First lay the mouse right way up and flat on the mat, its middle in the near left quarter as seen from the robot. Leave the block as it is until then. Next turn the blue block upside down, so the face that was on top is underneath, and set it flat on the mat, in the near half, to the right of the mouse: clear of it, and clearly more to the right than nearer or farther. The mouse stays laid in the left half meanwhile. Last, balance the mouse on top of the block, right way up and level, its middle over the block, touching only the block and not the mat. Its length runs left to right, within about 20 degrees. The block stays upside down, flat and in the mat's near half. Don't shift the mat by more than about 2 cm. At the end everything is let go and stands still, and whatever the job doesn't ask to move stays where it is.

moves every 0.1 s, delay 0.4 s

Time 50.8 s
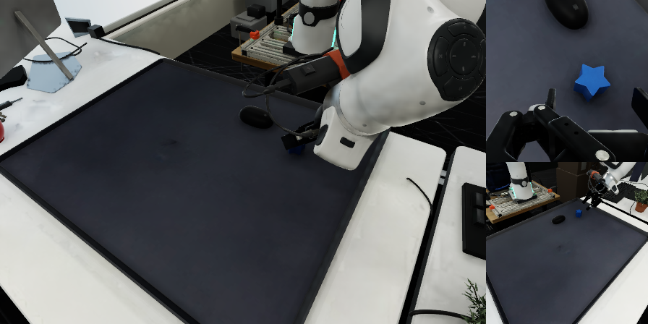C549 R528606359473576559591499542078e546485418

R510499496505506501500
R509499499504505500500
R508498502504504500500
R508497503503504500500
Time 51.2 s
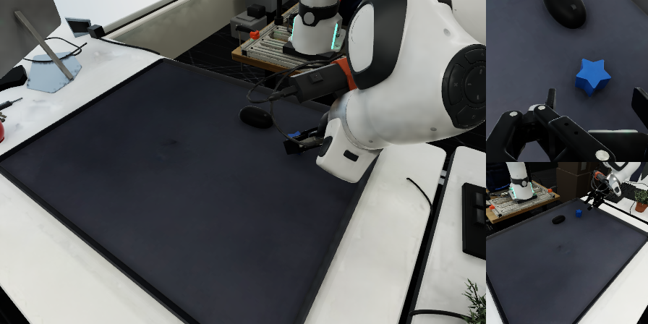C549 R528606356472573563592501540078e547490415

R508497504503504500500
R508497504503504500500
R506497503502503500500
R504499501
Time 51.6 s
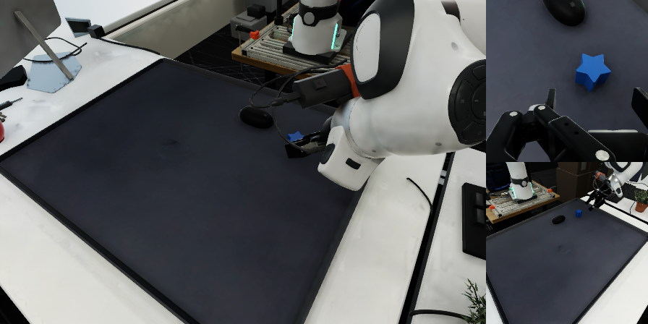C549 R529607355472572564592501539078e548492413

hold
hold
hold
hold
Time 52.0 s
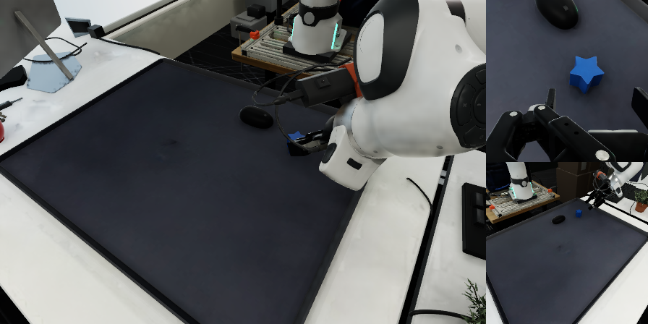C549 R531606356474570566593501536078e548493413

hold
hold
hold
R496511509
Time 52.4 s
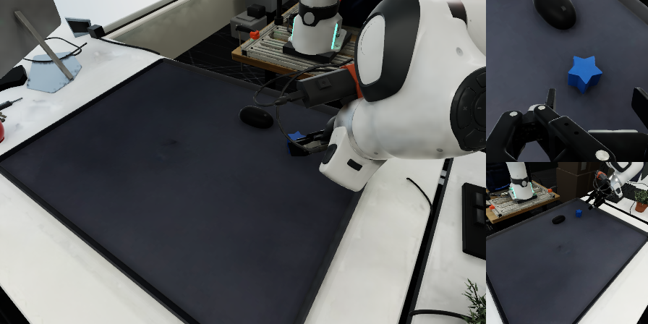C549 R531606356474570567593501536078e548493413

R492521516
R491524518
R491527519
R492525517
R492522516
R493519513
R494515511
R494512509
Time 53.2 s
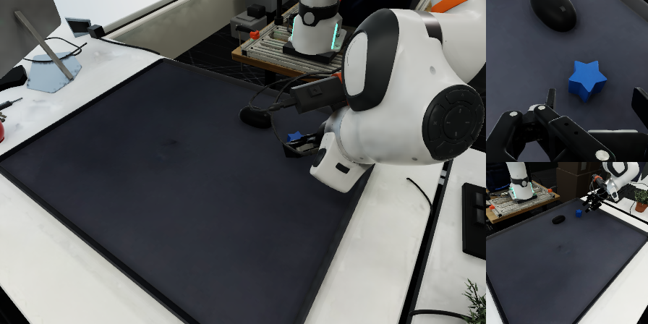C549 R529612361475569568594500535078e548494412

R494511508
R494510507497499500500
R494510507497498500500
R494510508497498500500
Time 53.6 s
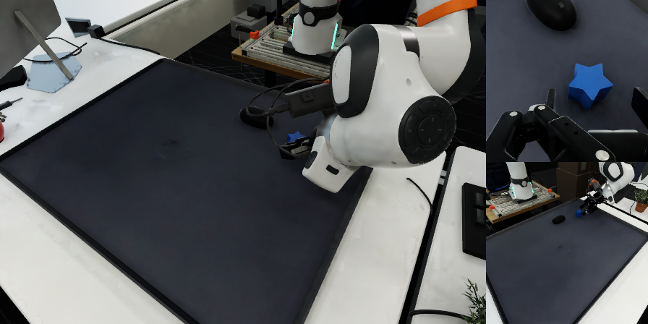C549 R528617364476569569594499534078e547494412

R495508506497498500500
R495506505497498500500
R496504503497498500500
R496503502497498500500
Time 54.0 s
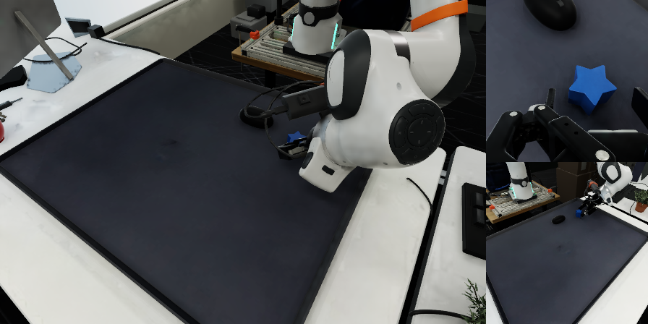C549 R527619366476569569594499533078e546494412

R496503502497498500500
R496503501497498500500
R497501502498498501500
R497498502
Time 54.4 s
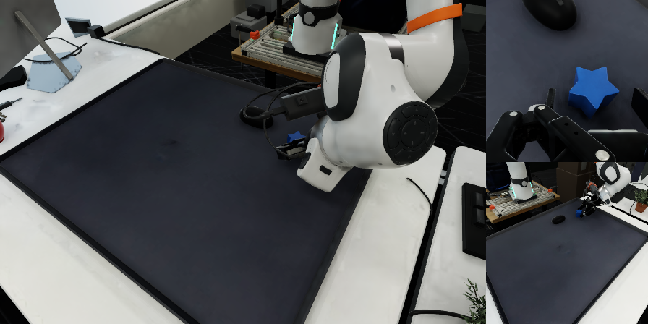C549 R527620367477569569594499533078e546494413

R499496502
R500496501
R501497500
hold
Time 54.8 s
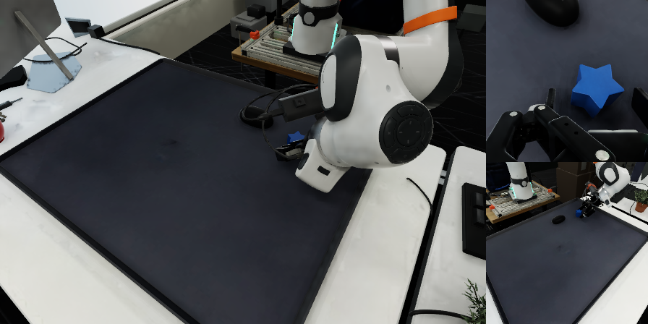C549 R526621367476570567594500534078e546493413

hold
R500502500
R499502500
R500502499
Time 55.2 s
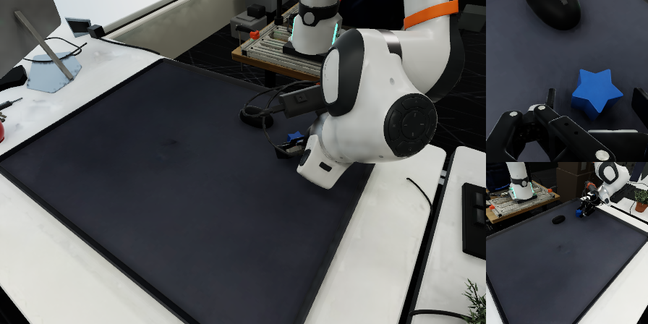C549 R526620367475570567594500535078e546492414

R500502499
R500502499
R500502499
R500502499
R500502499500500500460
R500502499500500500460
R500502499500500500460
R500502499500500500460
R500501499500500500460
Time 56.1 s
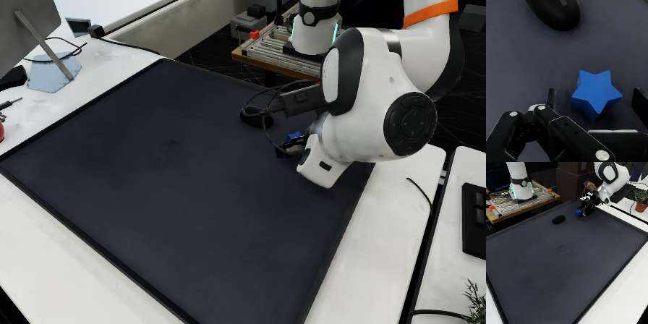C549 R526620367475570567594500535074e546492414

R500501499500500500460
R500501499500500500460
R500501499500500500460
hold
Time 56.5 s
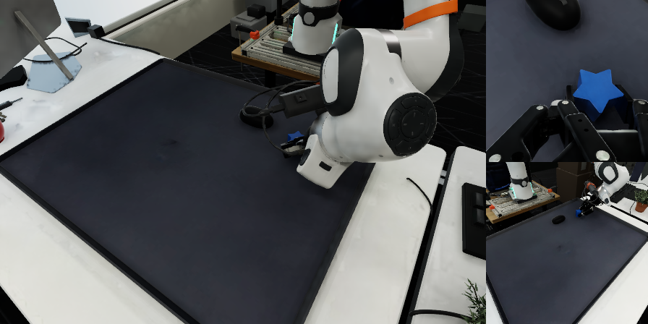C549 R526620367475570567594500535044e546492414

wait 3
R500486499496498497490
R500471498492497493490
R498454500487494489490
R496438507483493486490
R486444523481492484490
R480457537480492483490
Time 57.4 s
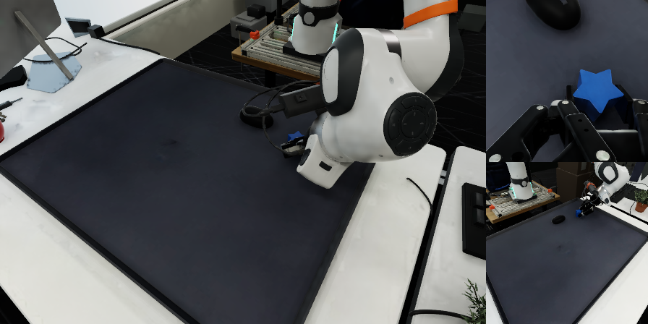C549 R526620366475572565593500535044e545489416

R476475549481492482490
R474488555481493482490
R485493546486495486490
R486494543486494486490
